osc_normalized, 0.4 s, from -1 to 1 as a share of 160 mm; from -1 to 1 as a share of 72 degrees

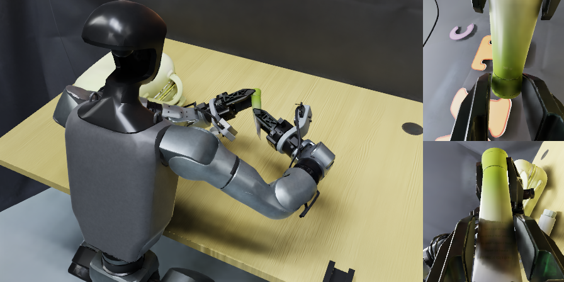R 292 -141 193, 37 92 12, 46 -7 -89, 32. L 340 -107 212, 39 -79 48, 52 -24 -82, 24. Camera -469 -449 818, 66 37 -65, 49 -87 0

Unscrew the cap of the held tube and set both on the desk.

[0.001, 0.001, -0.003, -0.064, -0.037, -0.034, 1.00, -0.006, -0.013, 0.002, 0.044, 0.034, 0.013, 1.00]
